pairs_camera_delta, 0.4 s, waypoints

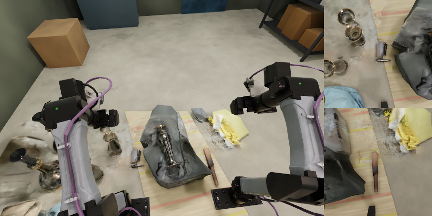R 353 3 622, -1 22 97, 100 -7 2, 93. L -240 50 589, -2 17 98, 99 -10 4, 93. Camera 1118, -3 -64 -77

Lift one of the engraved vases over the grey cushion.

L: position x=-13 y=+13 z=+46 rotation rx=+2.7 ry=-3.7 rz=-2.7
